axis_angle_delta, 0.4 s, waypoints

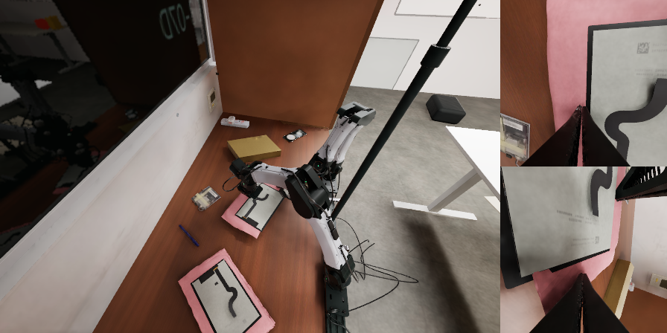R 247 -131 51, 76 -7 -65, 62 -23 75, 0. L 378 -51 53, 6 -30 -95, -91 37 -18, 0. Camera 257 492 835, 15 -67 -73, -98 -21 0

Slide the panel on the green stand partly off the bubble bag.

right position: -0.2 0.0 -0.5; rotation: -0.01 0.96 0.28 1.0
left position: -0.7 0.4 -0.2; rotation: 0.50 0.79 0.34 1.5
